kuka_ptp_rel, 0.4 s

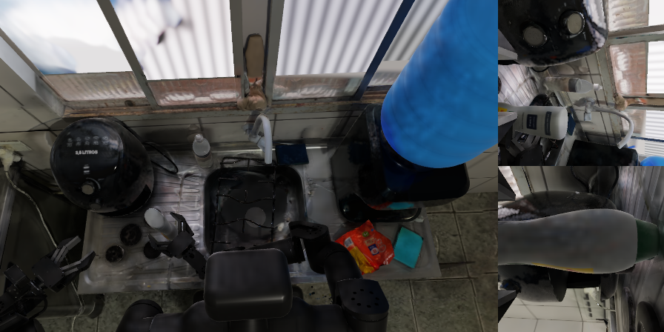R joints -42 -4 103 -93 142 10 55, 304 270 135, 70 71 1, -71 70 0, 86. L joints 54 23 67 -125 45 15 -74, 220 443 264, 72 -65 -26, -67 -74 0, 54. Camera 69 -4 1211, 36 -1 -93, -5 -100 0

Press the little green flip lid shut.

R: PTP_REL {A1 -0.12, A2 0.05, A3 0.09, A4 0.09, A5 0.04, A6 -0.21, A7 -0.06}
R: GRIP(106.6)
L: GRIP(106.6)
